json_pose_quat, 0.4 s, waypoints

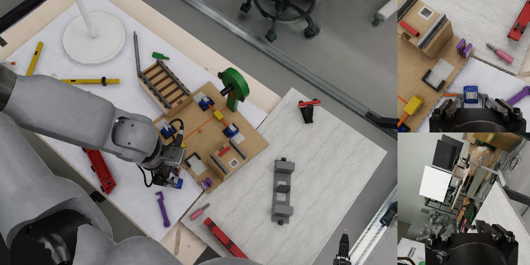R 377 -173 145, 91 39 -11, 4 -37 -93, 33. L 243 247 30, 10 -22 -97, -90 -43 0, 26. Camera 91 35 1016, 29 24 -93, 64 -77 0
{"right": {"position": [0.377, -0.173, 0.145], "rotation": [0.481, -0.687, 0.292, -0.461], "gripper": 0.033}, "left": {"position": [0.243, 0.247, 0.030], "rotation": [0.068, 0.839, -0.529, 0.104], "gripper": 0.026}}

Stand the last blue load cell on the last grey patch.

{"right": {"gripper": 0.034}, "left": {"position": [0.242, 0.248, 0.056], "rotation": [0.067, 0.840, -0.529, 0.102], "gripper": 0.000}}
